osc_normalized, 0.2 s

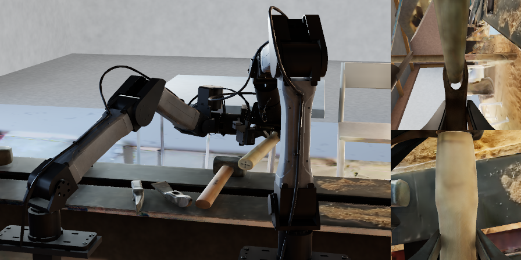R 415 -180 138, 58 -9 -81, -16 -99 0, 28. L 536 -164 131, 13 -99 -6, -3 6 -100, 16. Camera -1057 -278 532, 95 19 -25, 20 -98 0

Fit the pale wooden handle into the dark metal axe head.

[0.010, -0.013, -0.003, 0.017, -0.018, 0.032, 1.00, 0.000, 0.000, 0.000, 0.000, 0.000, 0.000, 1.00]
